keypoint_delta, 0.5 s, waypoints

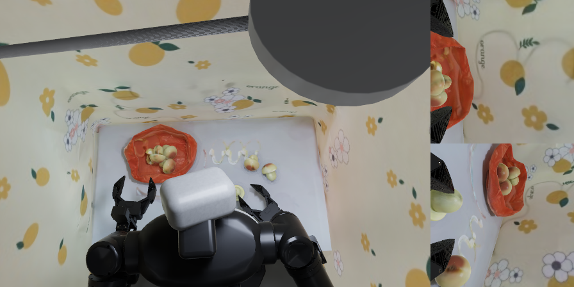R 108 1296 207, -66 25 71, 73 -2 69, 64. L -301 1145 243, 6 26 96, 100 1 -6, 92. Camera 1377, -1 95 30, 100 1 0

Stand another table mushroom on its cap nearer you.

R578515519583559570627533510
